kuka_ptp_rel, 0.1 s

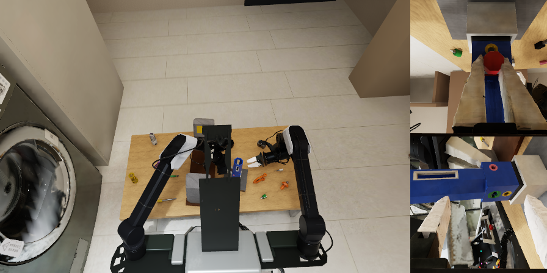R joints -1 137 -98 62 73 -47, 345 -173 383, -15 96 -23, 14 -21 -97, 71. L joints -44 135 -104 22 -10 -117, 322 -69 362, -9 -49 -86, 98 -20 1, 17. Camera -189 39 1439, 56 1 -83, -3 -100 -3

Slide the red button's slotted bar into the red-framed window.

R: PTP_REL {A1 -0.20, A2 -0.39, A3 0.28, A4 -0.46, A5 -0.77, A6 3.02}
L: GRIP(32.4)
